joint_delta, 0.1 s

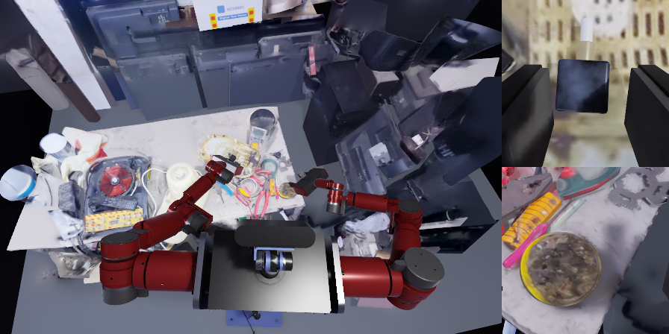R joints 157 -65 -15 89 39 -35 -133, 487 -179 153, 44 43 -79, 69 -72 0, 73. L joints -123 -113 114 -33 3 38 -4, 601 144 79, 47 -33 -82, -49 -87 6, 31. Camera -85 47 1392, 46 1 -89, 3 -100 1

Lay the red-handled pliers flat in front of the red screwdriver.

R500500500500500500500499 L518501498456508529504505
